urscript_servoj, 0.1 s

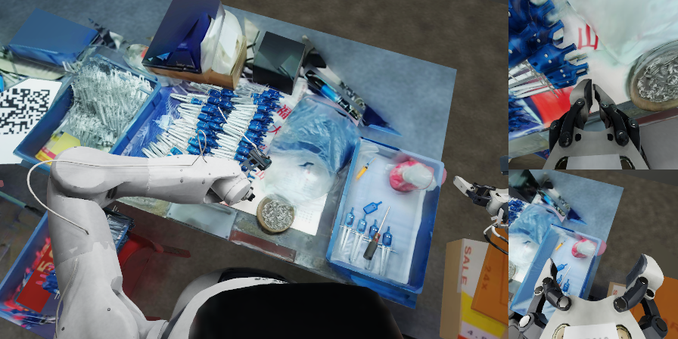R joints -104 -28 126 -114 -20 -3 66, 461 -447 267, 81 14 -58, 17 -99 0, 126. L joints 7 -57 27 -101 -10 30 -38, 400 113 11, 22 -14 -97, -53 -85 0, 2. Camera 121 35 1001, 34 6 -94, 18 -98 0
servoj([-1.8069, -0.4945, 2.1991, -1.9915, -0.3578, -0.0513, 1.1517]) # right
rq_move(0) # right
servoj([0.1293, -0.9888, 0.4702, -1.7598, -0.1781, 0.5315, -0.6630]) # left
rq_move(251) # left

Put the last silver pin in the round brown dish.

servoj([0.1269, -0.9912, 0.4673, -1.7646, -0.1794, 0.5348, -0.6641]) # left
rq_move(255) # left
